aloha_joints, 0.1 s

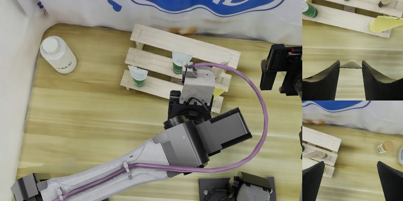R joints -17 58 74 -50 -14 -10, 277 -275 298, 83 0 -56, 1 -100 1, 87. L joints -69 96 91 -66 -34 -57, 191 -75 194, 62 -6 -78, -10 -99 -1, 36. Camera 80 6 905, 20 -1 -98, -3 -100 0
[-1.208, 1.671, 1.587, -1.154, -0.597, -0.997, 0.42, -0.290, 1.020, 1.289, -0.881, -0.243, -0.173, 1.00]

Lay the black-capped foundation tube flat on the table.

[-1.251, 1.653, 1.513, -1.163, -0.459, -0.983, 0.34, -0.290, 1.020, 1.289, -0.881, -0.243, -0.173, 1.00]
